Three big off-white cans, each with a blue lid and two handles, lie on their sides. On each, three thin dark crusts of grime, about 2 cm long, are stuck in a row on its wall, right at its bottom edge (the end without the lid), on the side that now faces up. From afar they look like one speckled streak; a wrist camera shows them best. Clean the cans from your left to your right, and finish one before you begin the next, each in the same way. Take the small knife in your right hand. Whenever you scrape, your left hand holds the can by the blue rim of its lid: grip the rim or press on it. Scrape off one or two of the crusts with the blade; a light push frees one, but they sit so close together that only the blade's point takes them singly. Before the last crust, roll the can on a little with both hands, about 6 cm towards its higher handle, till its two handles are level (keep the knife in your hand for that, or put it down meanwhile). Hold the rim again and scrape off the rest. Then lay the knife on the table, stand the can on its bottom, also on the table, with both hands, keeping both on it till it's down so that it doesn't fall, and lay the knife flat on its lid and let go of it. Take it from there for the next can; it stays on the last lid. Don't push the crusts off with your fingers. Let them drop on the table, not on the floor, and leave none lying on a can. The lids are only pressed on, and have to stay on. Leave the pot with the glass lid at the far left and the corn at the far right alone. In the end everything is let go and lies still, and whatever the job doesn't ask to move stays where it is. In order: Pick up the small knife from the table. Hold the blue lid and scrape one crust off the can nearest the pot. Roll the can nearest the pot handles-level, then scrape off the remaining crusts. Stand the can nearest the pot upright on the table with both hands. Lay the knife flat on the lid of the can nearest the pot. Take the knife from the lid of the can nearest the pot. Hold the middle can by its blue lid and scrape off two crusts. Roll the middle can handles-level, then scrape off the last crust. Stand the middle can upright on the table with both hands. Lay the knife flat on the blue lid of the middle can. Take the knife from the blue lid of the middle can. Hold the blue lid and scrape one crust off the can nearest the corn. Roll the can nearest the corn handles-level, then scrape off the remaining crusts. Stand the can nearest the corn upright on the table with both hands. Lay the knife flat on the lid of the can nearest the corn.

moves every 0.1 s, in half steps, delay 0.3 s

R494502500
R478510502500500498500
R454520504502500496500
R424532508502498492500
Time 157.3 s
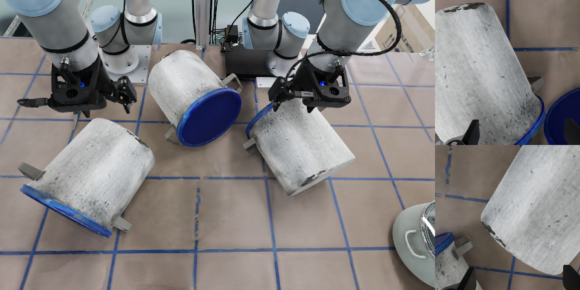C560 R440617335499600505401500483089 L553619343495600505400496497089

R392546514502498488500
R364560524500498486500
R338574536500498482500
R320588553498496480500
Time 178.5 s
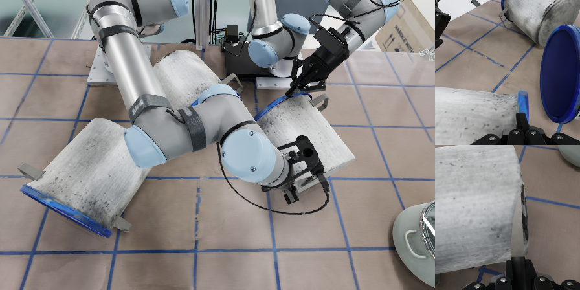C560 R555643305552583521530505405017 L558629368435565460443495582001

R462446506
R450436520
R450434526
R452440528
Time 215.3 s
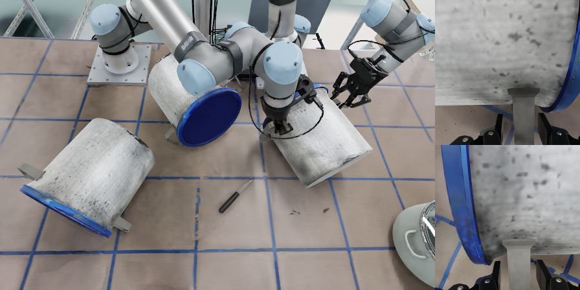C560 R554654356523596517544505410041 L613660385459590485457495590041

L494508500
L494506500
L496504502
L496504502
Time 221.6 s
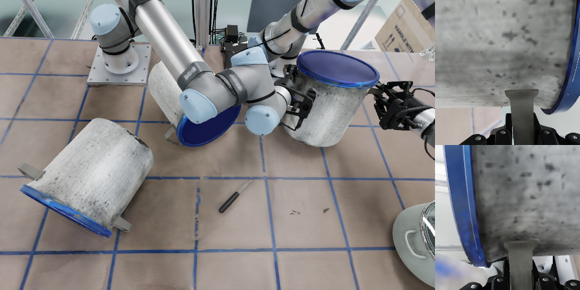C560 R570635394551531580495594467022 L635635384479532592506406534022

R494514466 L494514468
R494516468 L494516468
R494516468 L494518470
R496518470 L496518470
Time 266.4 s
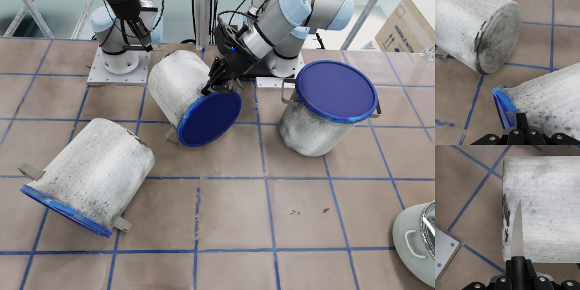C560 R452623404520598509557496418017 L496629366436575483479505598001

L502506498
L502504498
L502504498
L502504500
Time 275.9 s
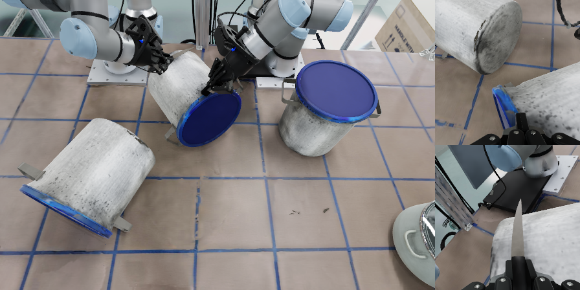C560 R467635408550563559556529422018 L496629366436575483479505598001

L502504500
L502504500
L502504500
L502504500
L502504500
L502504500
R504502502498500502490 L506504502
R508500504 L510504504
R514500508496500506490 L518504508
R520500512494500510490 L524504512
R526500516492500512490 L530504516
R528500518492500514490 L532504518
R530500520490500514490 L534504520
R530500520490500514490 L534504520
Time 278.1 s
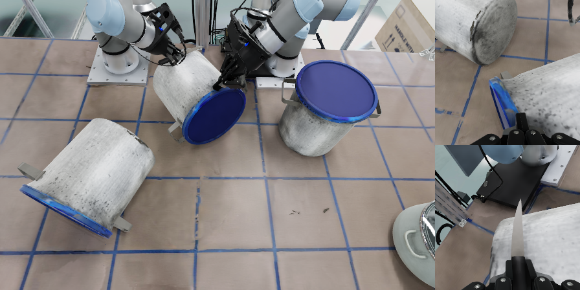C560 R475634413541575553552528419017 L505629372436575483479505598001

R532502520490500514490 L536506522
R530504520490500514490 L536506522
R530504522490500514490 L534508522
R530504520490500514490 L534508520
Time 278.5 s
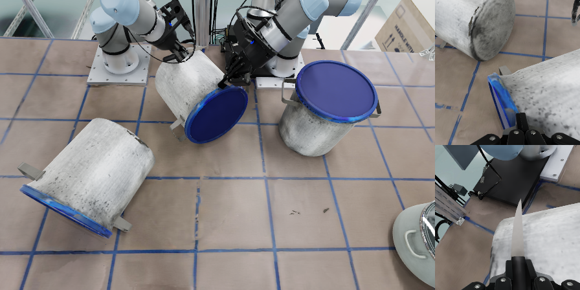C560 R479634416536579550550528418017 L509629374436575483479505598001

R530504520492500516490 L534508520
R530506520492500516490 L534508520
R528506520492502516490 L534508520
R528506520492502514490 L532508520
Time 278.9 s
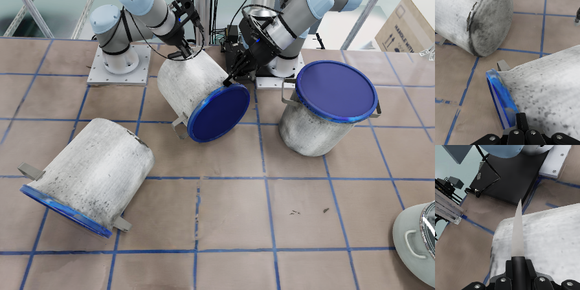C560 R483634418532583546549528417017 L513630377436575483479505598001

R522504516492502512490 L528508516
R520504514494500510490 L526508514
R520504512494500510490 L524508514
R518504512494500510490 L522508514
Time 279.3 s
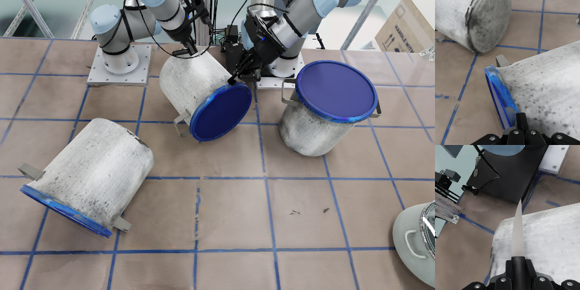C560 R486634421527586543546528416017 L516630379436575483479505598001

R514504510496500508490 L518506510
R514504510496500506490 L516506510
R512504510496500506490 L516506510
R512504510496500506490 L516506510
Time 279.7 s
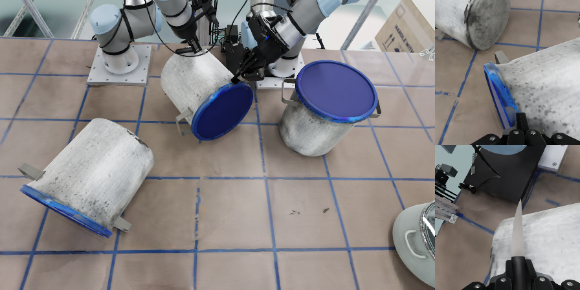C560 R489634422523588540545527415017 L519631381436575483479505598001

R512504508496500506490 L516506510
R510504508498500506490 L514506508
R510504508498500506490 L514506508
R510504506498500506490 L512506506
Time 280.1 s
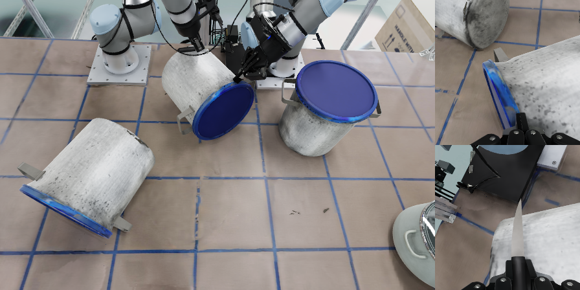C560 R491635423521590539545526414017 L520631382436575483479505598001

R508504506 L512506506
R508504506 L512506506
R508504506498500504490 L510506506
R506504504 L510506506
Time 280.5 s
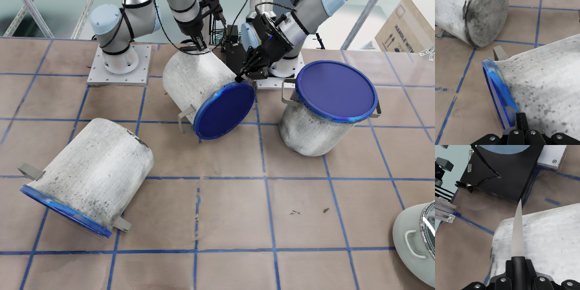C560 R492635424519591538544526414017 L522631383436575483479505598001

R506504504498500506490 L510506506
R506504504 L510506506
R506504504 L508506504
R506504504 L508506504
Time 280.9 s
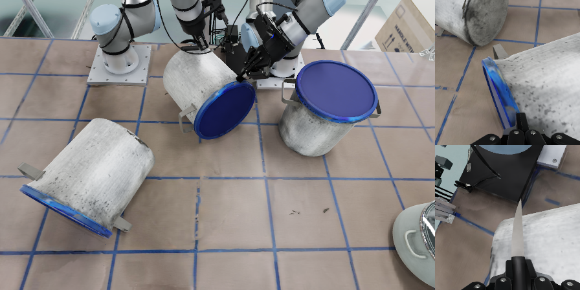C560 R493635425518591537544526414017 L523631383436575483479505598001

R506504504498500504490 L508506504
R506504504 L508506506
R506504504 L510506506
R504504504498500504490 L510506506
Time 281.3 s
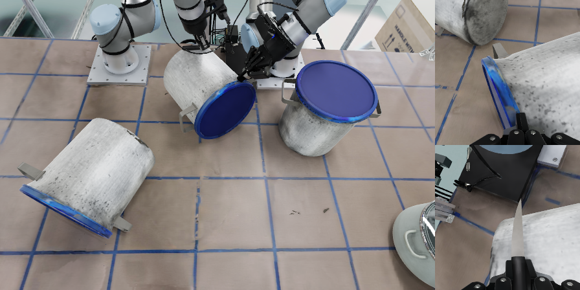C560 R494635425517592536543526414017 L524632384436575483479505598000

R504504502 L508506504
L506506504
L504506502
L504504502
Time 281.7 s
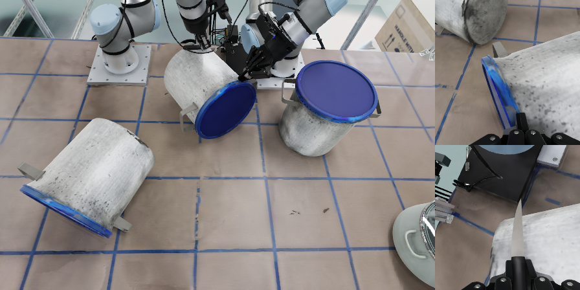C560 R494635426516592535543526413017 L524632384436575483479505598000

L504504502
L502504502
L502504502
L502504502
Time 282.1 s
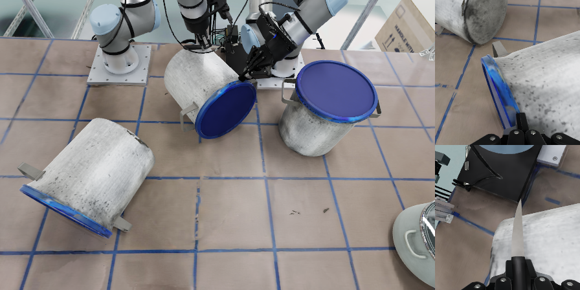C560 R495635426515592535543526413017 L525632384436575483479505598000

R496492498 L502504502
R492484498498498500490 L502504502
R466460486494496500490 L502504502
R442438478488492500490 L502504500
R416420466482488498490 L502504500
R398410458478486498490 L502504500
R402418460480486498490 L502504500
R412426466482488498490 L502504502
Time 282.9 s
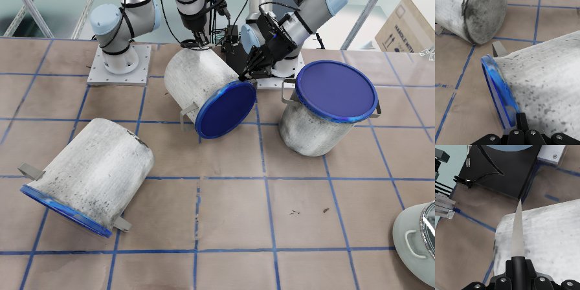C560 R491632425515593533544524413017 L525632385436575483479505598000

R438448476488490500490 L502504502
R460466486492494500490 L502504502
R478482492 L502504502
R490490496 L502504502
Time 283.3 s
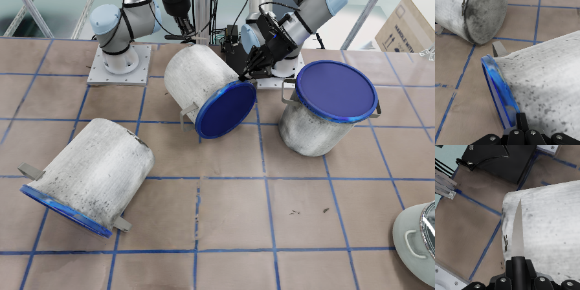C560 R480622420514596526549516414017 L525632384436575483479505598000

R496496498 L502504502
L502504502
L502504502
L502504502
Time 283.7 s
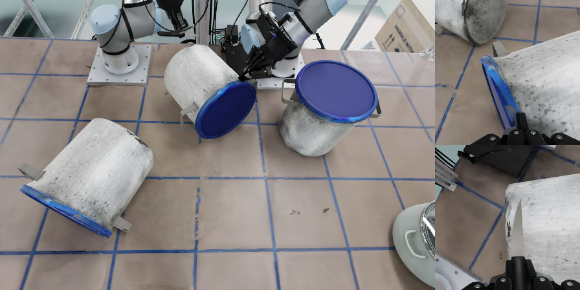C560 R476619419513596524551514415017 L525632384436575483479505598000

L502504502
R486504494490492502490 L502504500
R458510482468478506490 L502504500
R444512474458472508490 L502504500
R450512478462474508490 L502504500
R464508484472482506490 L502504502
R480506492484490504490 L502504502
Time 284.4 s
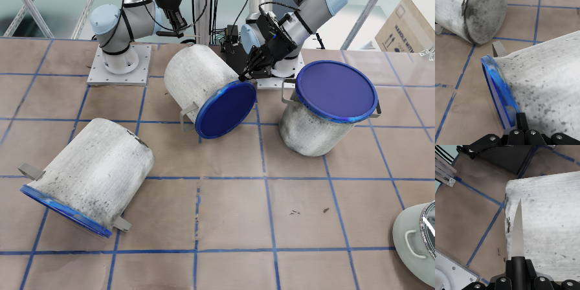C560 R474619418512597520553510416017 L525632385436575483479505598000

R490504496492494502490 L502504502
R496504498 L502504502
L502504502
L502504502
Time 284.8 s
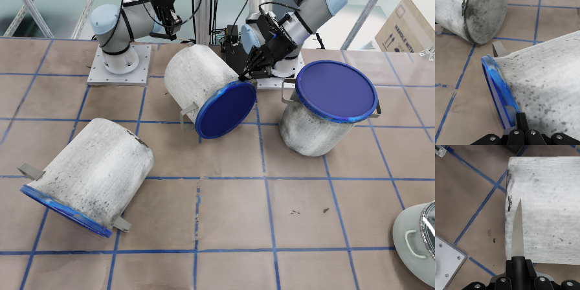C560 R469620415508599507560501420017 L525632384436575483479505598000

L502504502
L502504502
L502504502
L502504502
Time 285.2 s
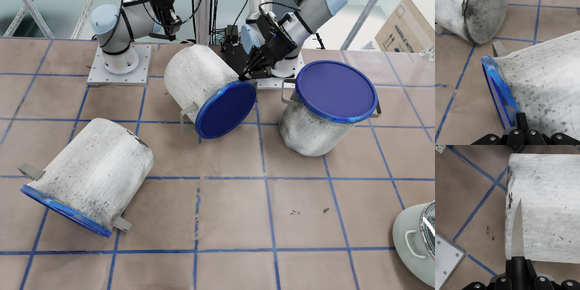C560 R469620415507600506561500421017 L525632385436575483479505598000

R500504500 L502504500
R500508500 L502504500
R498516498 L502504500
R498524496 L502504500
R498528496 L502504502
R498532496 L502504502
R494528504 L502504502
R490522510 L502504502
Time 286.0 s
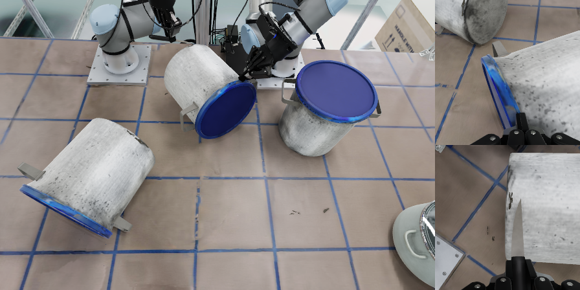C560 R469622415507600506561500421017 L525632384436575483479505598000

R486516518 L502504502
R484510522 L502504502
R480508526 L502504502
R480506528 L502504502
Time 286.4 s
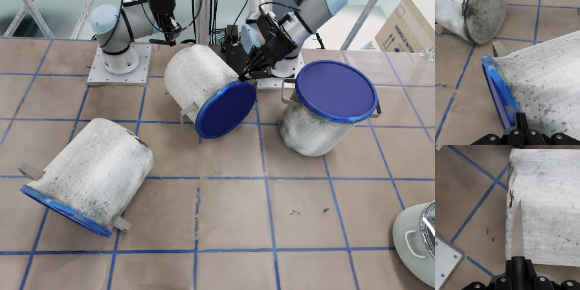C560 R468625415507600506561501421017 L525632384436575483479505598000

R482494526 L502504502
R484482524 L502504502
R498464506 L502504502
R510450488 L502504500
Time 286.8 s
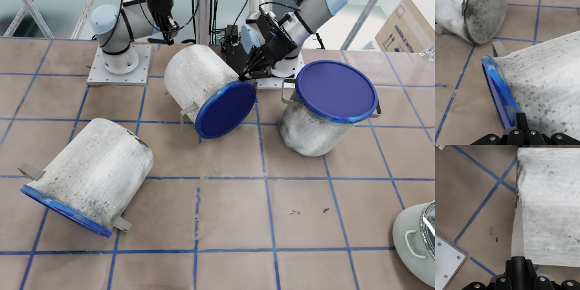C560 R466626418508600506561500421018 L525632385436575483479505598000

R518436470502502498490 L502504500
R522428458504502498490 L502504500
R498406452514510494490 L502504500
R472388450522516490490 L502504502
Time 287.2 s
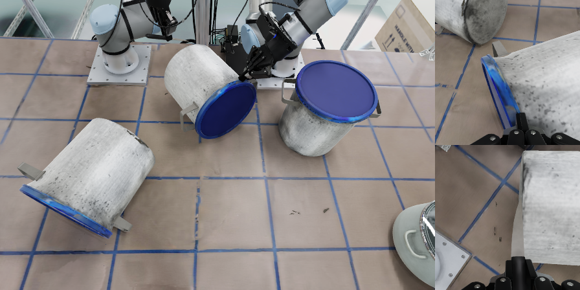C560 R465623420507600506561500421018 L525632385436575483479505598000

R456388454526518490490 L502504502
R448392462526520490490 L502504502
R458420474520516492490 L502504502
R472448484514510494490 L502504502
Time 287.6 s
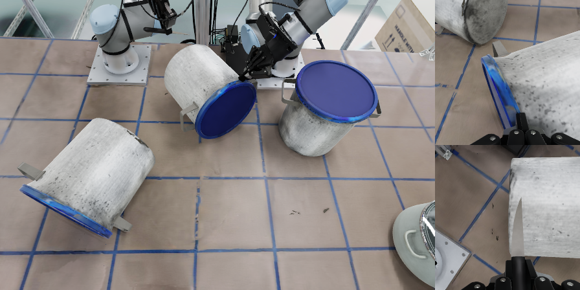C560 R466613414510599511559503419018 L525632384436575483479505598000

R484470492508506496490 L502504502
R492484496 L502504502
R496492498 L502504502
R498496498 L502504502
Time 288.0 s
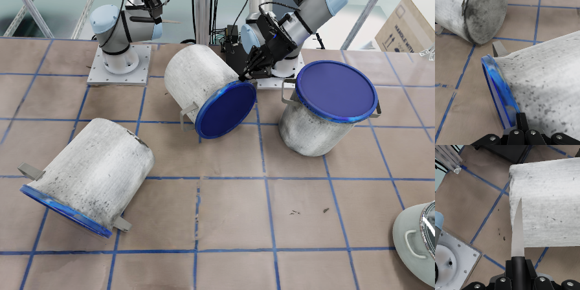C560 R461603411514597519553509416018 L525632384436575483479505598000

L502504502
L502504502
L502504500
L502504500
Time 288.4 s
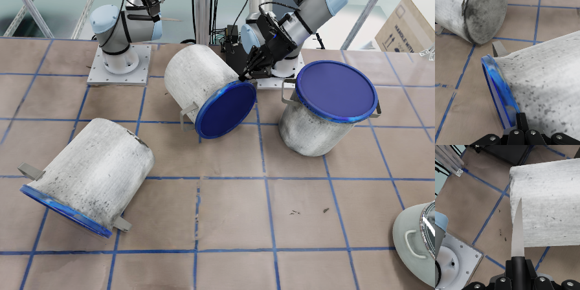C560 R460601410515597520553509416018 L525632385436575483479505598000

L500504498
L496502496
L490502492
L484500490
L480500486
L476500484
L474498484
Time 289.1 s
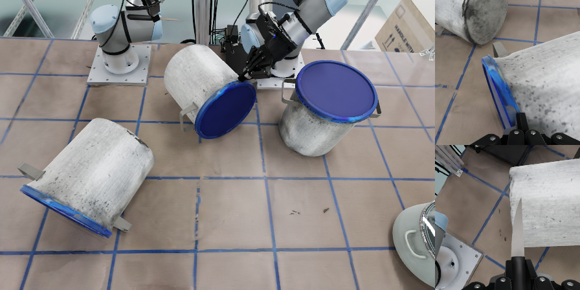C560 R460601410515597520553509416018 L524632384436575482479505598000

L474498484
L476496484
L478492486
L490472496502500496514
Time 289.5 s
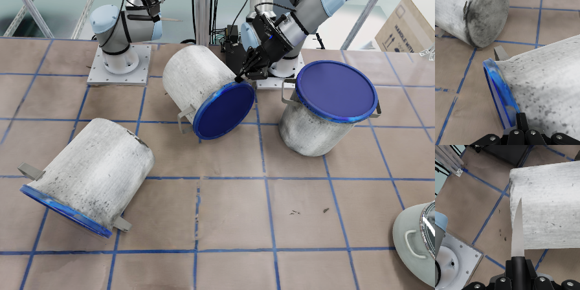C560 R460601410515597520553509416018 L521631382436575482479505598000

L502452506504498494507
L520420526510494486528
L536396546516490478528
L540396552518488476533
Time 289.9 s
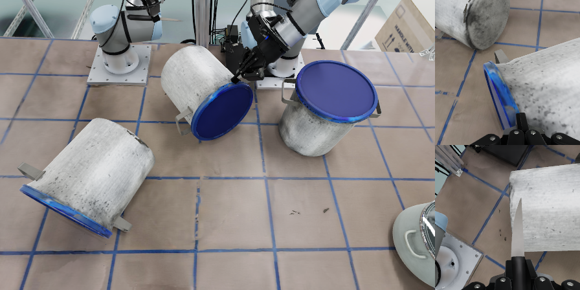C560 R460601410515597520553509416018 L518630381437575483479504598000

L540402554518486476529
L530428542514490482525
L520452528508494488512
L512472516504496494506
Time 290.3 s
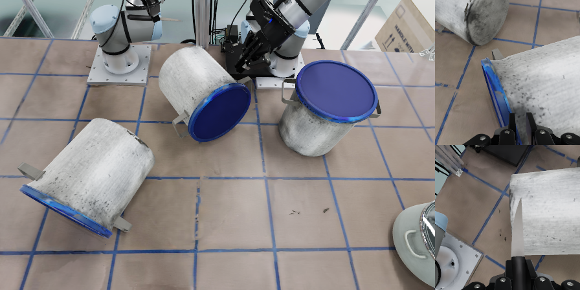C560 R460601410515597520553509416018 L521620385443581485476501597022

L506486508
L504492502
L502496500
hold
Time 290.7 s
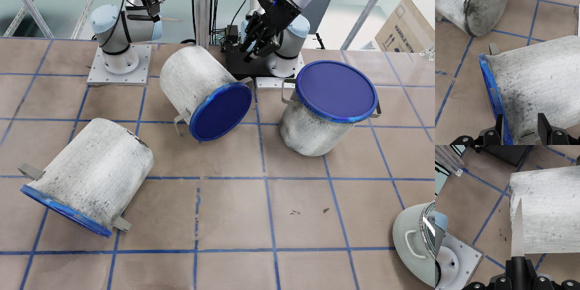C560 R460601410515597520553509416018 L524613389448584487473498596040

hold
hold
hold
hold
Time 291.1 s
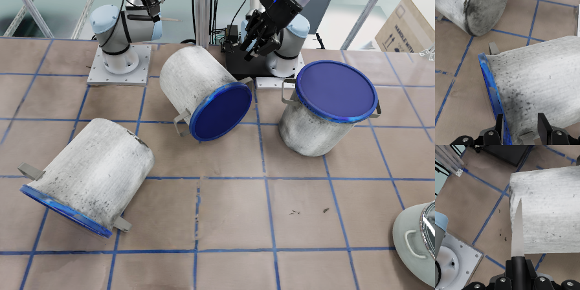C560 R460601410515597520553509416018 L524612389448585487472498596040

R496492498500502498490
R490484496502504496490
R482470492504506494490
R474458488508510492490
R474456486508510492490
R474458486508510492490
R482470490506506494490
R488480494504504496490
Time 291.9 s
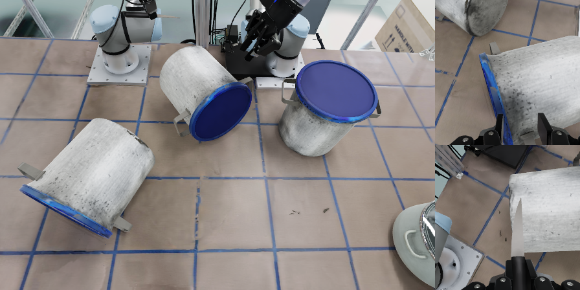C560 R458598409518596521551509414018 L525612389448585487472498596040

R494490496
R498496498
hold
hold
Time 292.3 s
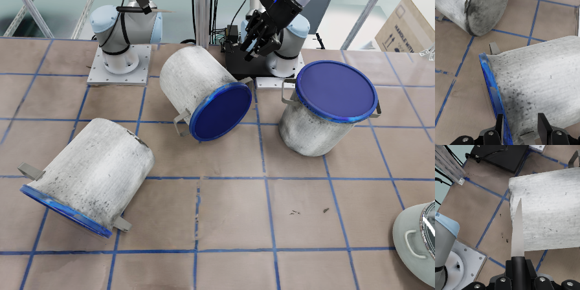C560 R456594408521595523549510413018 L524612389448585487472498596040

hold
R498510492
R490538466502502498490
R478584432502504494490
R460638396504508490490
R438694370504512488490
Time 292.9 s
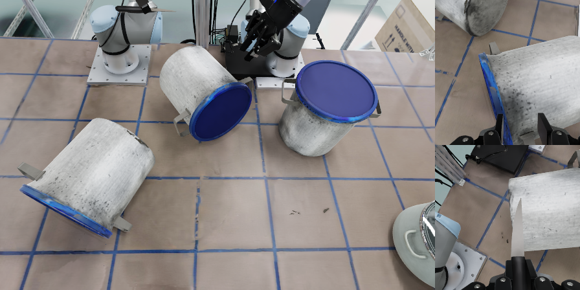C560 R455594408522595523548510413018 L524612389448585487472498596040

R444666394504510490490
R424704394504512488490
R406736404504514484490
R422696428502512486490
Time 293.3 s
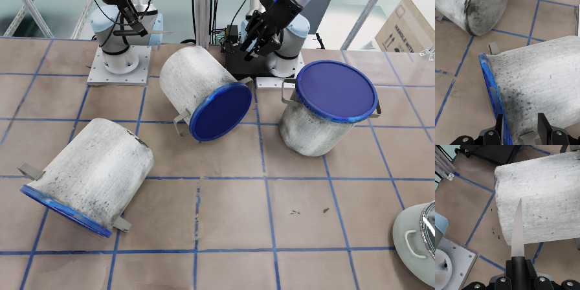C560 R451608397525594524546510412018 L524612389448585487472498596040

R408728442502514484490
R402746466500516482490
R420698482500512486490
R418714504498514482490
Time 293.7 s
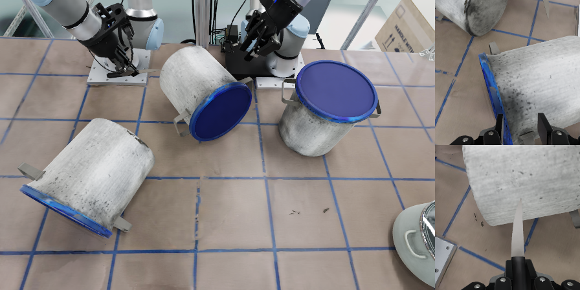C560 R442632385532592524542509410018 L524612389448585487472498596040

R426712526498516482490
R434712546496518480490
R446696558496518482490
R464664562496516484490
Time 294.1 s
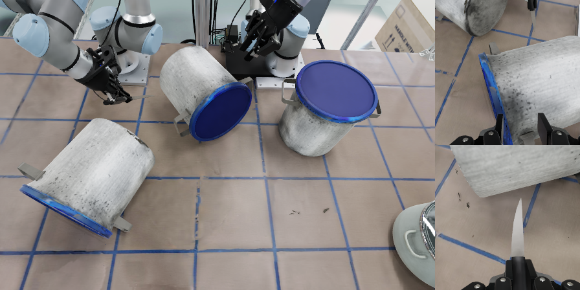C560 R431658381539589522537506407018 L524612389448585487472498596040

R478620552496512488490
R490576538496508492490
R496544522498504496490
R498522512
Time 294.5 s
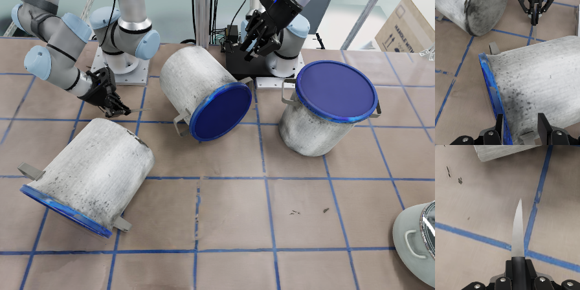C560 R424682387547586518531502405018 L524612389448585487472498596040

R500510506
R500506504
R500502502
hold
